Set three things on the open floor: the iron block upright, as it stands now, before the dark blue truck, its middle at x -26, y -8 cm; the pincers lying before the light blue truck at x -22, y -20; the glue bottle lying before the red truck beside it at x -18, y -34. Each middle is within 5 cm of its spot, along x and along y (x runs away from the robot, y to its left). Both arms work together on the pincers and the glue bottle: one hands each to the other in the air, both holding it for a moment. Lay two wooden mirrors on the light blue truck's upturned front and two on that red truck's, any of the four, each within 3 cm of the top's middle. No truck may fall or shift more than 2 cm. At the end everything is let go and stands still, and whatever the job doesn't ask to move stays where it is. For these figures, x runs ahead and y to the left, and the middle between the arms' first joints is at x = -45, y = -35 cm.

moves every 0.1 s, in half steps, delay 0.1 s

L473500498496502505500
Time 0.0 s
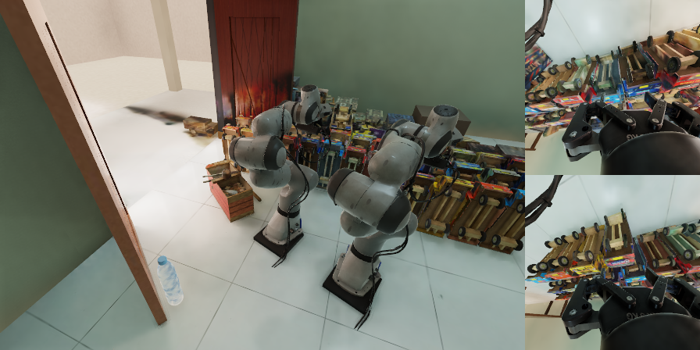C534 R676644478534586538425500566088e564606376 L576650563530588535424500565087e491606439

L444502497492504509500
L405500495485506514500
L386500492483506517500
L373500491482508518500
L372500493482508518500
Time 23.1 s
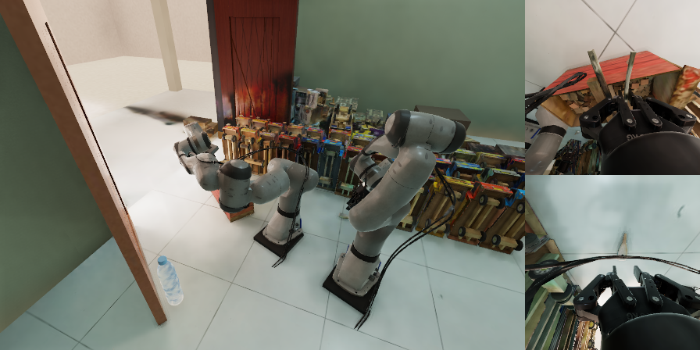C534 R615727505462591516462500408043e620578425 L432703546530595508474500596018e469640436

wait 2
L497470500
L497440500
L525406508499508502490
L557398517497518503490
R495472503498502499500 L595418531497526503490
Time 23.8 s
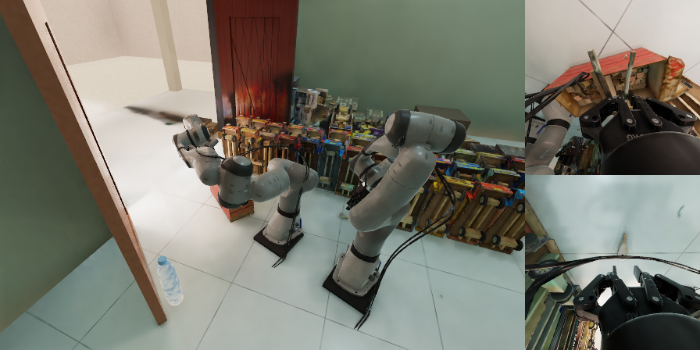C534 R615727505462591516462500408043e620579423 L435690548530595508478499598018e470636438

R488446505498502496500 L608436534497528503490
R478408507497504495500 L619452531499530502490
R476394503495506493500 L620452526500530503490
R472380508495506490500 L625458517499530504490
R471378509495506490500 L627466514499528504490
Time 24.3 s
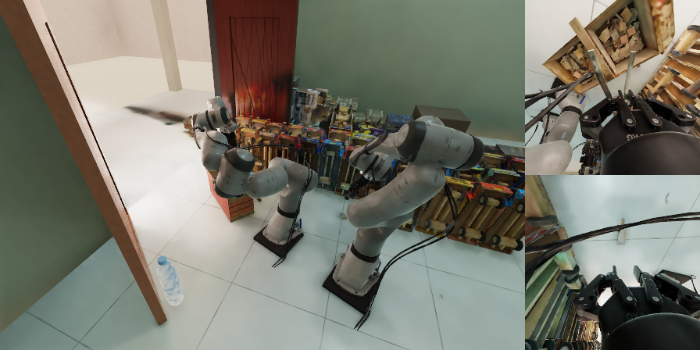C534 R610707508467593516458501409043e619581402 L464675557528596499506499600018e468630443

R471378509494506492500 L631474507499528504490
R471378512492504491500 L629478503500528503490
R459384515492504491500 L632482497500526503490
R445390518492506491500 L630484496500526503490
R424404524494506492500 L631488488502528504490
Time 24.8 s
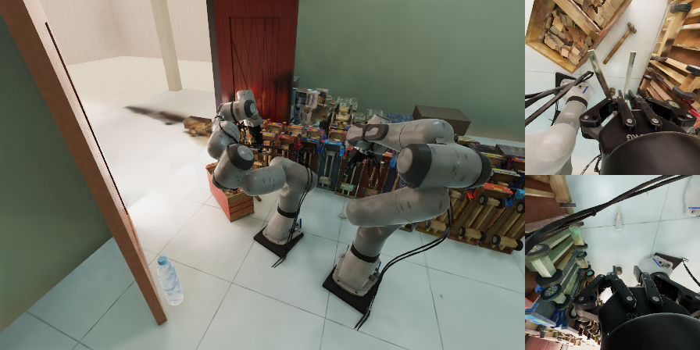C534 R601676512475596514454501411043e613585386 L498669558524597492533500594018e467626448

R413414528494506492500 L631488483502528504490
R399432535494506492500 L630492474502526501490
R397440541494506492500 L628494470502526501490
R402464547494506492507 L614496468500524503490
R412482551494504492507 L601496468502522504490
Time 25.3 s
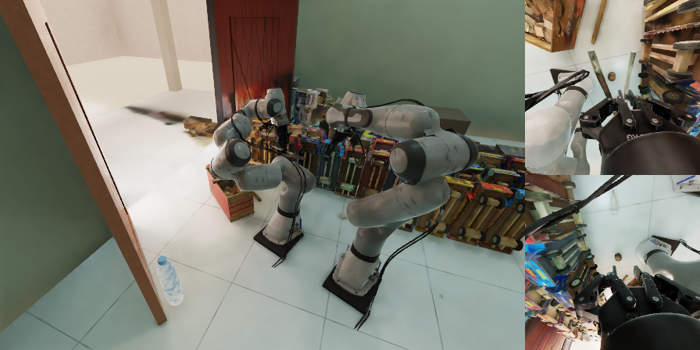C534 R576656520483598512449501414043e609582394 L532668552519597488557499582018e463624458

R440502546497502495506 L569496478502516501490
R459504536498502496500 L546498484502508501490e505482515
R485504514 L516500493e507486501
R495502503 L505498497
hold
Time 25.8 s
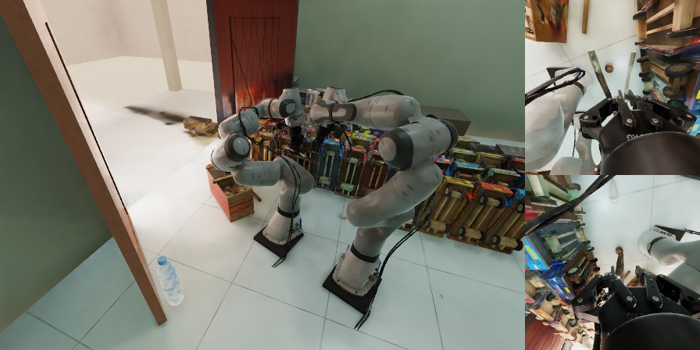C534 R564656529487599510447502415050e605579407 L546668548516598487565500576018e463620464

hold
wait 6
R491524511
R483548520
R483556523
R489544516
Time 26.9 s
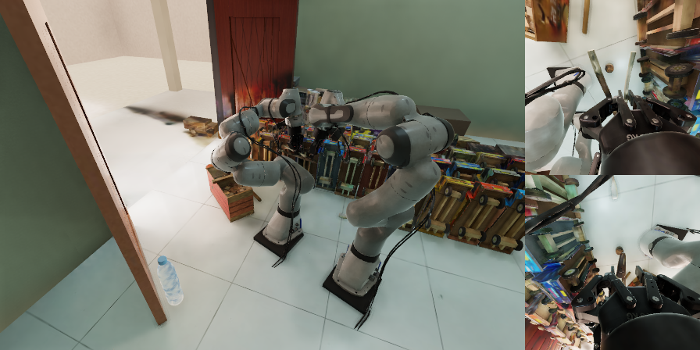C534 R563662531487599509447501415050e605578410 L546667548516598487565500576018e463620464

R495526506
R495526503
R497516503502500501460
R497504503502500501460
R499498502500500500460
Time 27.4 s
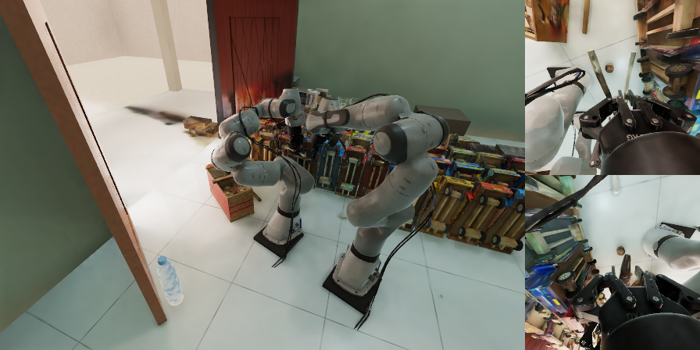C534 R561669532487599510447501415043e604578413 L546667548516598487565500576018e463620464

R500498500501500498462
R500500500501500498472
R500500500501500498475
R500500500500500500475
R500500500500500500475
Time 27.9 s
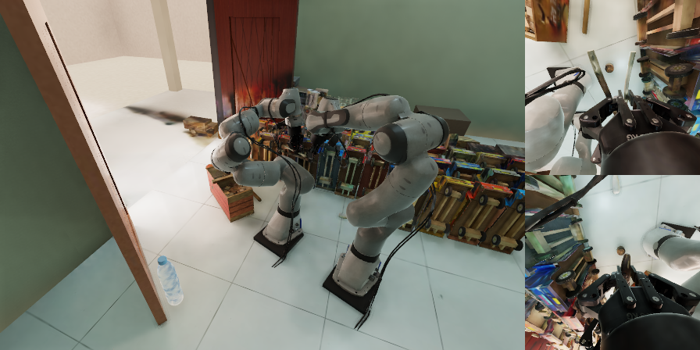C534 R561669532487599510447502415025e604578413 L546667548516598487565500576017e463620464

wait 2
L500500500500500500514
L500500500500500500512
L500500500500500500512
hold
R507526495 L488474505500496500500
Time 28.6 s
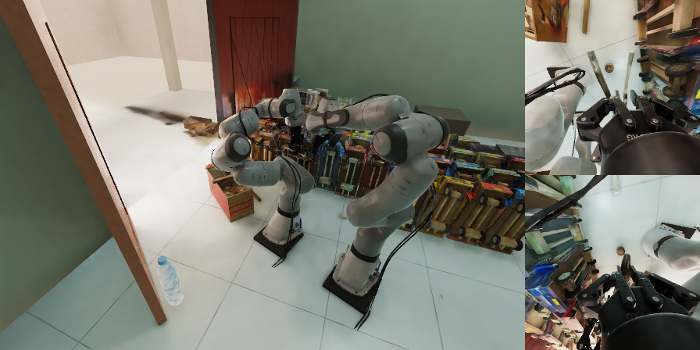C534 R561669532487599510448502415025e604578413 L546667548516598487565500576030e463620463

R513556490500502500490 L477448512500492500500
R541592477498508499490 L439446522499470502500
R560600473498514499490 L413468525499448502500
R580600465497520497490 L396490527502440501500
R582596462495522496490 L396494527502440501500
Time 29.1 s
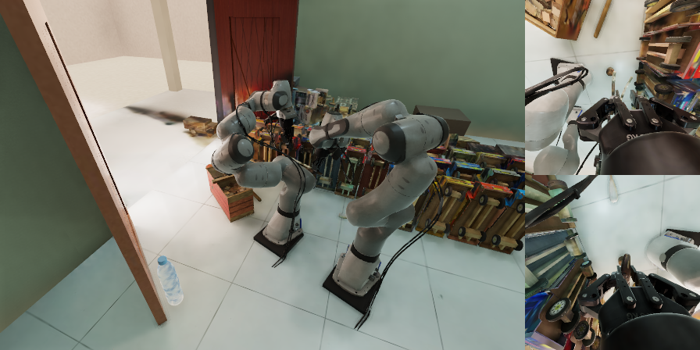C534 R571687527490599509441501419025e604578414 L532658553518598491541501591030e466619457

R578596461495520496490 L404500529500440503500
R574598466495518496490 L406504530500440503500
R555602473495516496490 L406510527500440503500
R542602478495514496490 L404514523502438501500
R526598485498512496490 L408520521502438501500
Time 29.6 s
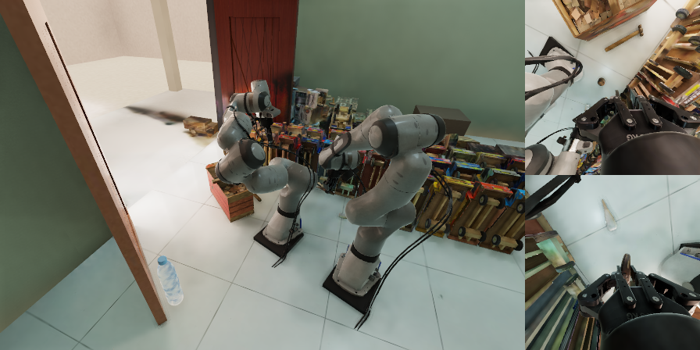C534 R589713518494600505427500431025e604578422 L506658559519598502484501599030e476618443

R523596485500510497490 L412524520499438502500
R515590489500506497490 L413532518499440502500
R509588492498504499490 L413536518499440502500
R504570498 L415540514499438502500
R502554501 L415540514499438502500
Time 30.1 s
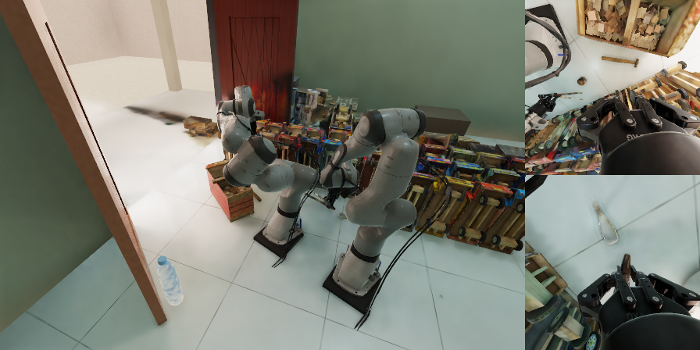C534 R594737515497600504423500436025e604581444 L483665562514598511432502573030e485613437

R502534501 L415540514499440504500
R500528500 L415540514499440504500
R500518500 L415540514499438502500
R500512500 L412538514499438502500
R501504498500500500522 L412538514499440502500
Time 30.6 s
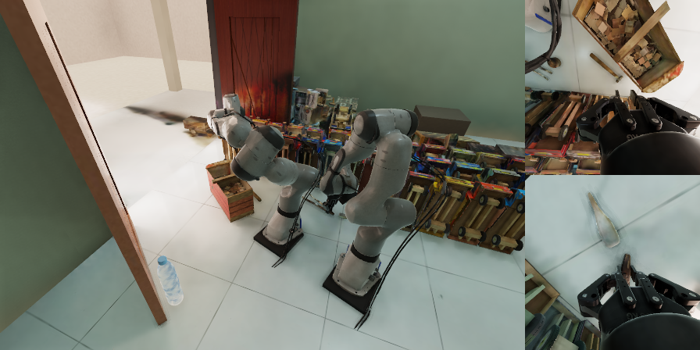C534 R594745515497600504423500437025e605585455 L460675565505599515403502523030e492605440

R501500498500500500522 L415538514497440503500
R500498500500500500522 L413552507497440503500
R500498497500500500515 L411564505497440503500
R497478497499500502506 L428578499500452503500
R494458498 L443582490500466503500
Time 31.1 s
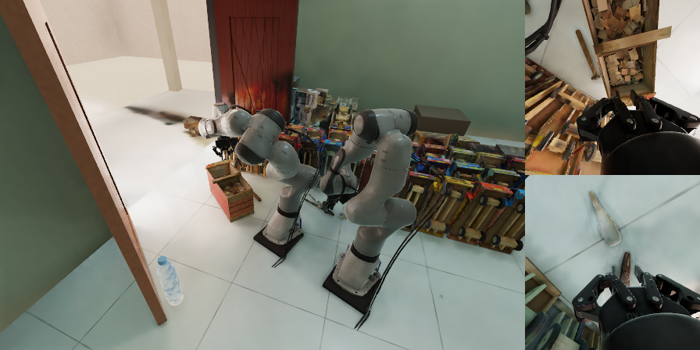C534 R594744516496600505423501437047e605584453 L439688565496599513405501468030e494595452

R494442498 L466566487502480501500
R493444499 L477546490502488501500e498490527
R494458498 L491518498e503490518
R497468497 L494506500
R498488496
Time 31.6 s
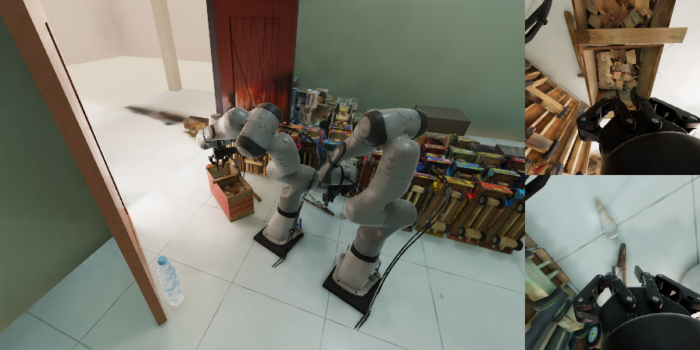C534 R592731517496600505423500437047e604580440 L432699563494599513411500454030e493592459

R498498496
R500504494
R501504496
R501504496
R501504496
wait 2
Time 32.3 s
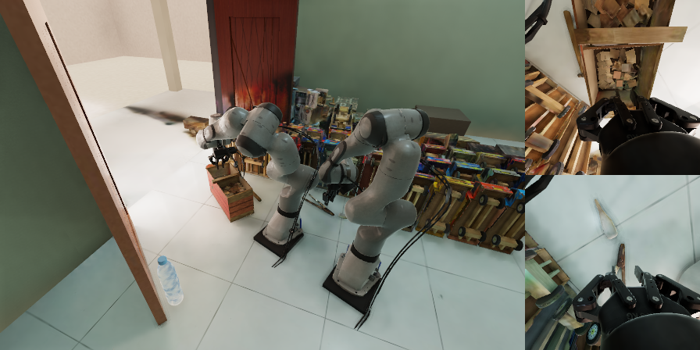C534 R592730517496600505423500437047e603579438 L432699563494599513411500454030e493592459

hold
L499526504
L498552509
L497576513
L495580515
L494568510
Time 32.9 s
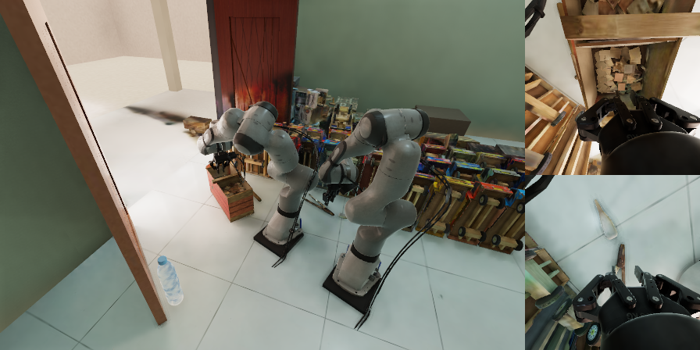C534 R592730517496600505423500437047e603579438 L432710565494599513411501454030e489592464

L495552509
L493534505
L496528505
L499518504
L497510503
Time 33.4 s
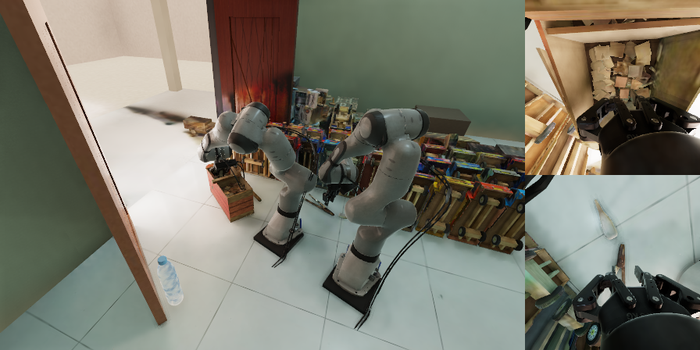C534 R592730517496600505423500437047e603579438 L431721566494599513411500454030e483595470

L499504502500500500470
L502502501500500500470
L502502501500500500474
L502502501500500500480
L502502501500500500480
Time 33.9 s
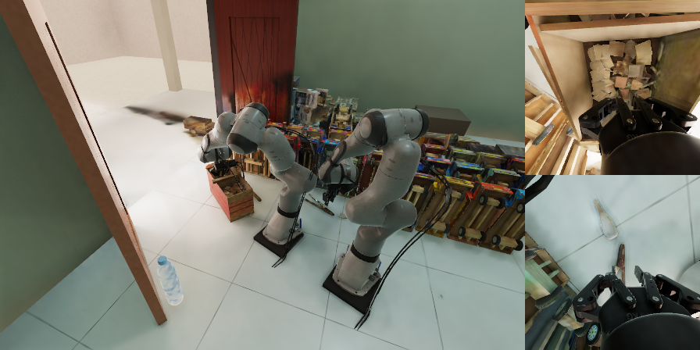C534 R592730517496600505423500437047e603579438 L431722566494599513411500454020e483595470

L502500501500500500480
hold
R513476490501506498500 L503472497
R527450481501512498500 L505442494
R548414465500518500500 L506396484
R556400456500522500500 L508376481
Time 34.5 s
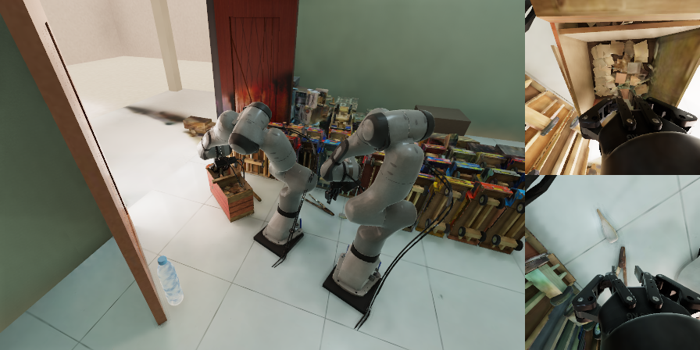C534 R596724514497600505419500442047e603579428 L431714566493599513411500454020e486594467

R566394451502524501500 L527368484498504499490
R570396446502524501500 L543372490498506499490
R574402442502524501540 L578396501498512499490
R578404443500524500540 L603416509498518499490
R580412440501526498538 L622434518498520499490
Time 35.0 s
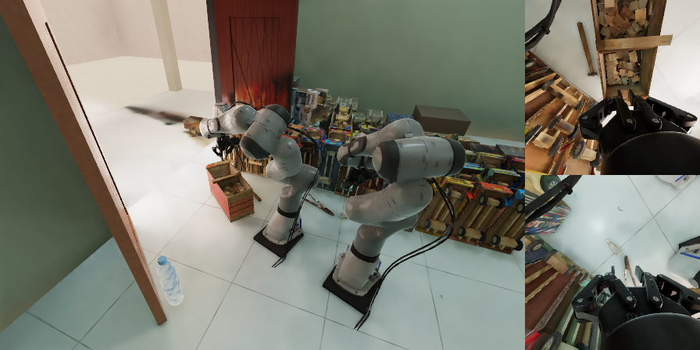C534 R614697502497600508408500461054e598585390 L442684565494599513408500461020e499592452

R583414437500526500529 L616432515500518500490
R578426440500522500520 L615430514500520500490
R570434446500518500510 L618432516498520499490
R550456464500514500500 L620436516498520499490
R533468473500510500500 L623442516498520499490
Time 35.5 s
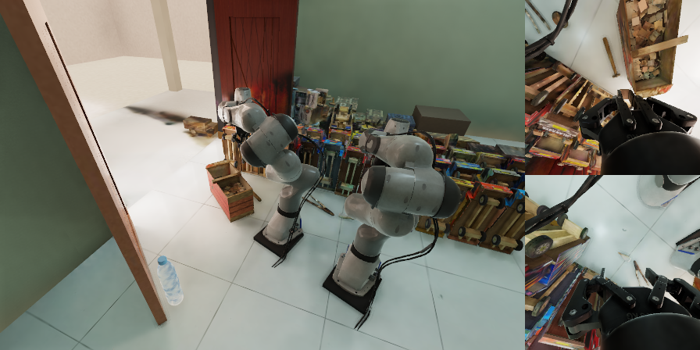C534 R633677488498600509402500481088e587597372 L472666570497599514402500479020e501596444

R513488490 L624450512500520500490
R505496497 L627454511498520499490
L631462510498520499490e502492510
L633468508498518499490e503486518
L632478505499518502490
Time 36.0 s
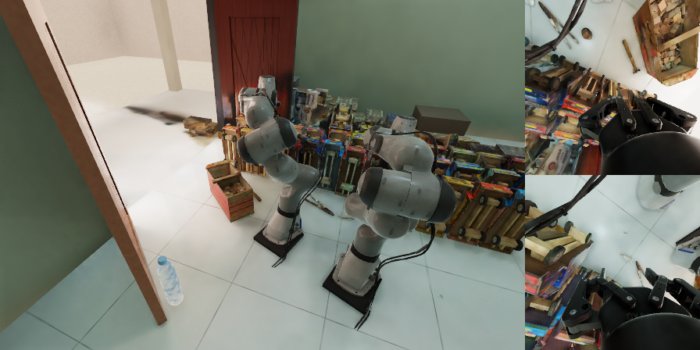C534 R636675486498600509401500484088e585598371 L505653574500599515400500497020e499596445

L634484507497520500490
L637490506498518499490
L635494505498518499490
L635498502500518500490
L636500504497518500490
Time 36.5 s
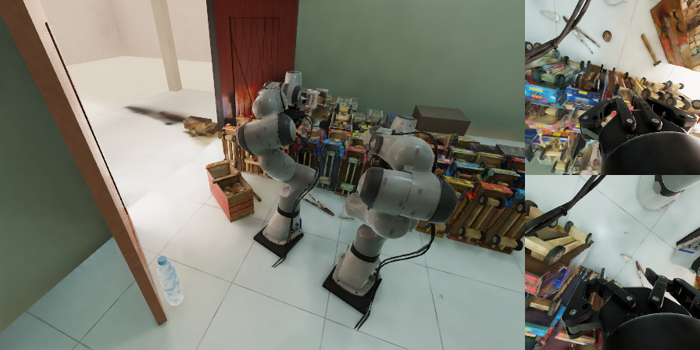C534 R636675486498600509401500484088e585598371 L540649575502599515401500515020e499592452

L638498505497518500490
L638498505498518499490
L635506508500516500490
L634514509500516500490
L622526518497512500490
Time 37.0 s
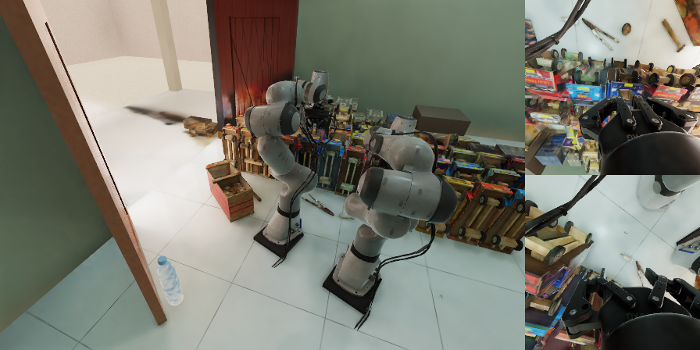C534 R636675486498600509401500484088e585598371 L575649576504599514405500531020e505584466

L607532520498510499490
L571530519498506499490
L550524509
L520510504
L510504501
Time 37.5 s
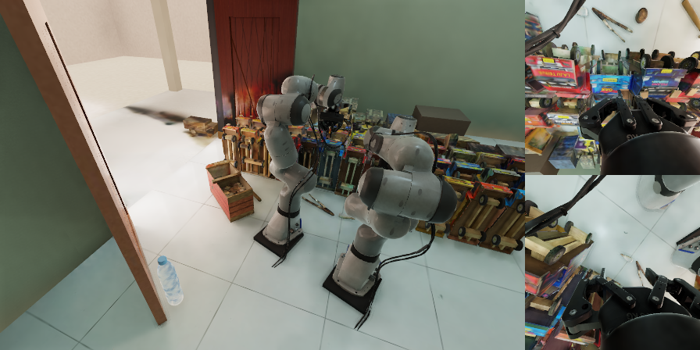C534 R636675486498600509401500484088e585598371 L595655580505599514407500537020e516579478

hold
L501504498
L501506498
L501506498
L501504498
hold
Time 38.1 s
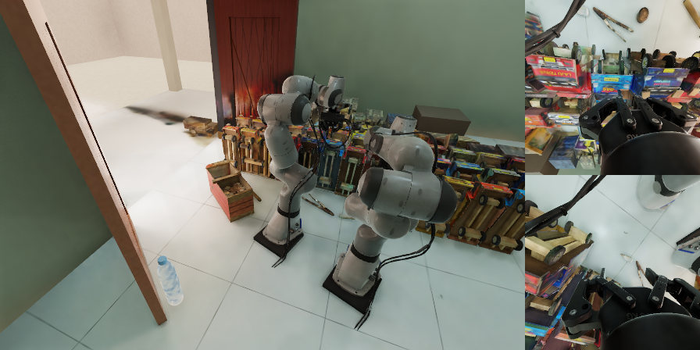C534 R636675486498600509401500484088e585598371 L596655580506599513407500537020e517579479

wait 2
L512514505500506500490
L523528507500510500490
L519532506
L507524501
L497510497
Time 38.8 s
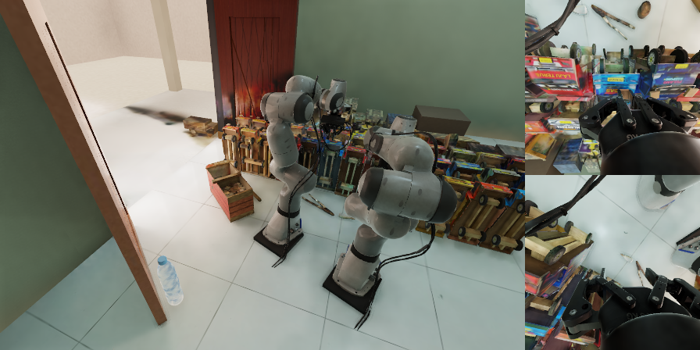C534 R636675486498600509401500484088e585598371 L599660581506599513409500541020e519578481

L497508497
L498504499500498500514
L498498499500498500513
L498498499500500500513
L498498499500500500506
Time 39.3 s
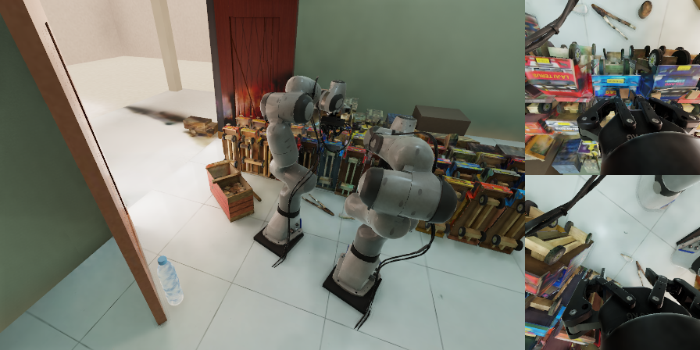C534 R636675486498600509401500484088e585598371 L599662581506599513409500540030e519578481

hold
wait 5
L497470500
L496438499
L450426491499494502500
L411442484499490502500
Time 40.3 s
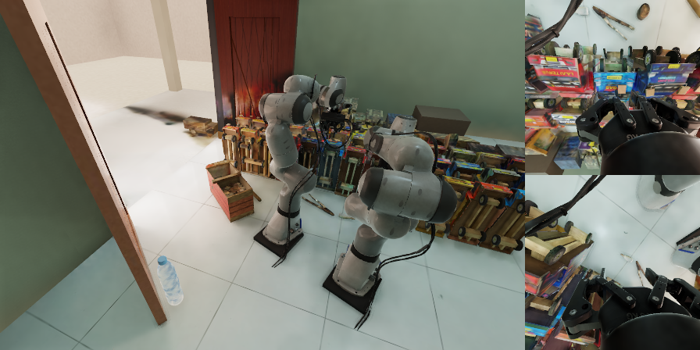C534 R636675486498600509401500484088e585598371 L597654581506599513408500539033e516579478

L376474478497486500500
L370494476497484500500
L368506476496484502500
L369502478497486500500
L368498476497484500500
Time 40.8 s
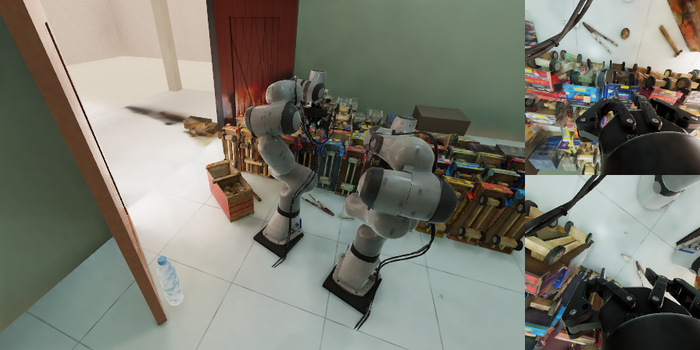C534 R636675486498600509401500484088e585598371 L565648575503599510403501526033e504586464

L368500476499484502500
L369502478499486502500
L369502478497484500500
L367508481497484500500
L368512482496484502500
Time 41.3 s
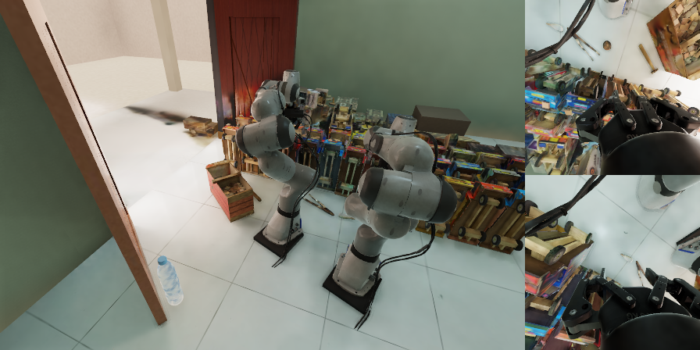C534 R636675486498600509401500484088e585598371 L530649569502600508401501510033e498594448

L371522484497484500500
L371524484497484500500
L371534487497484500500
L373538491497486500500
L374546497497486500500
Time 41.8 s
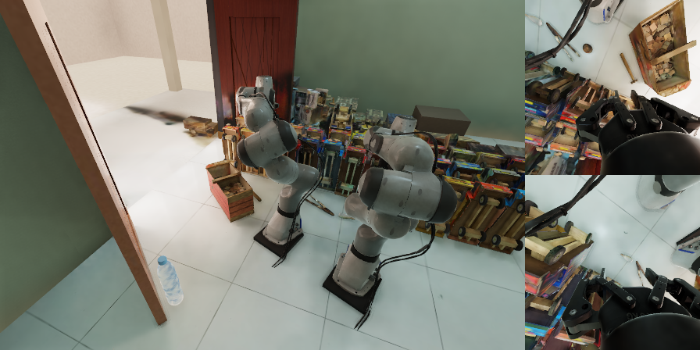C534 R636675486498600509401500484088e585598371 L496656564501600505400501494033e500598442

L375550498497484500500e516478519
L379558499499484502500e515474529
L378560501499484502500
L380562502497484500500
L378560504497484500500
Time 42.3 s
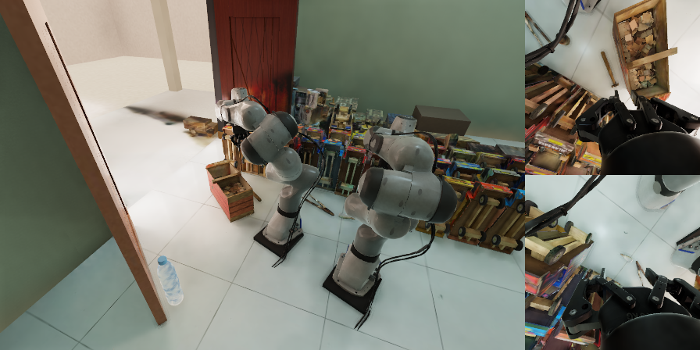C534 R636675486498600509401500484088e585598371 L464671563500600503402501479033e501594447

L387570503497486500500
L395582500497488500500
L422592496499492502500
L444592494
L471570497
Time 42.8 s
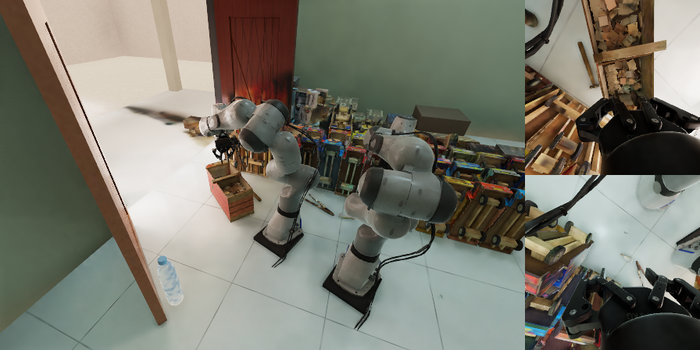C534 R636675486498600509401500484088e585598371 L439694561500600500405500468033e497589462

L479548497500498500500
L489516501
L493502502
L496494502
L496496499
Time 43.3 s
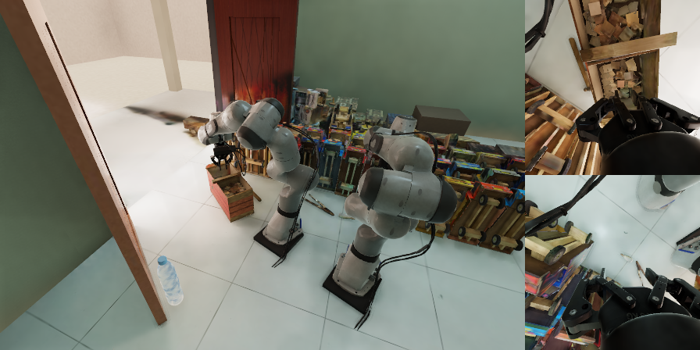C534 R636675486498600509401500484088e585598371 L437700561501600500405500468033e495589466

L496496499
L496496499
hold
hold
hold
hold
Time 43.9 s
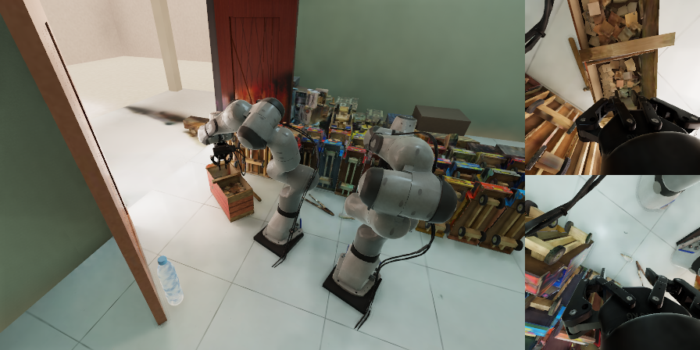C534 R636675486498600509401500484088e585598371 L436700561500600500405500468033e494589467

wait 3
L500526500
L502550501
L502578504
L499582504
L495568503502498501500
L497552503
